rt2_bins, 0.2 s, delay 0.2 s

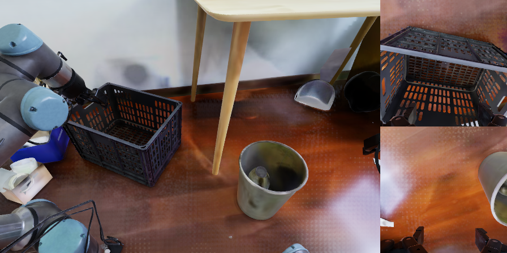R 375 -439 415, 45 -1 -90, 1 100 0, 76. L 368 456 428, 47 1 -88, -3 100 0, 88. Camera -109 -14 850, 72 18 -67, 25 -97 0

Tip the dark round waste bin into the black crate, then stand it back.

0 129 170 114 124 141 132 94 118 149 139 122 127 128 0
